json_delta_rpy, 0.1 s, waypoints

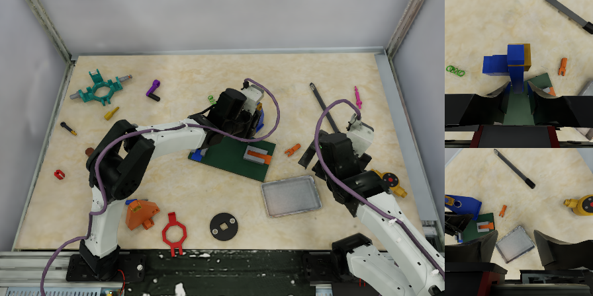R 247 -266 125, 73 -16 -66, -42 -87 -25, 86. L 401 -75 57, 58 -53 -62, -63 -77 7, 41. Camera -167 -35 953, 49 4 -87, 1 -100 -4

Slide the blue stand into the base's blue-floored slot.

{"right": {"position": {"x": 0.1, "y": 0.0, "z": 0.2}}, "left": {"position": {"x": -1.4, "y": 0.6, "z": -1.7}, "rotation": {"roll": -0.1, "pitch": 0.0, "yaw": 0.2}}}
